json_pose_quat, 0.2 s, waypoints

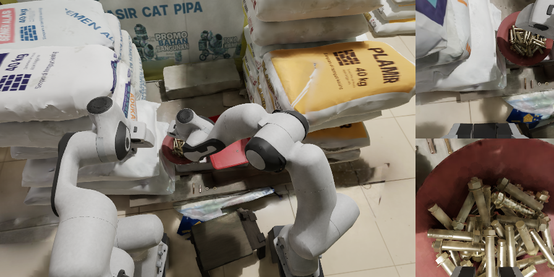R 482 126 188, 15 3 -99, 32 94 8, 17. L 302 322 473, 5 0 -100, -3 -100 0, 17. Camera -152 43 1302, 50 -1 -87, -5 -100 -2
{"right": {"position": [0.482, 0.126, 0.188], "rotation": [0.073, 0.166, 0.983, 0.027], "gripper": 0.017}, "left": {"position": [0.302, 0.322, 0.473], "rotation": [0.000, 0.999, -0.017, 0.027], "gripper": 0.017}}

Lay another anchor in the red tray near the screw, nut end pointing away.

{"right": {"position": [0.484, 0.129, 0.169], "rotation": [0.076, 0.163, 0.983, 0.035], "gripper": 0.019}, "left": {"rotation": [0.000, 0.999, -0.016, 0.028], "gripper": 0.018}}
